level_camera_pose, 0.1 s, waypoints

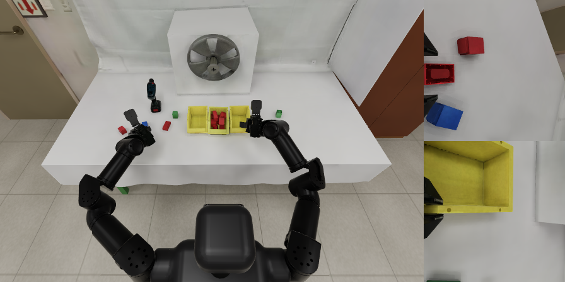R 211 854 810, 2 64 77, 100 0 -3, 10. L -434 871 768, -53 56 64, 76 -1 65, 48. Camera 923, -1 78 62, 100 1 0
R553713453502564577600500497010 L392718442447556564576499565048

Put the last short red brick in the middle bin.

R553714452502564577600500497000 L388723445446556563576500565048
